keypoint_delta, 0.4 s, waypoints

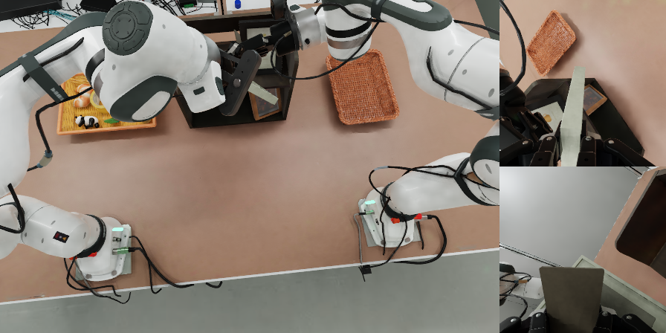R -56 634 498, -95 20 -24, 7 88 47, 45. L -31 592 401, 36 86 36, -46 50 -73, 21. Camera 1113, -1 95 31, 100 1 0

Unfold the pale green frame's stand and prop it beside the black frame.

R542494508501532524495461487 L482506503497494517475516487
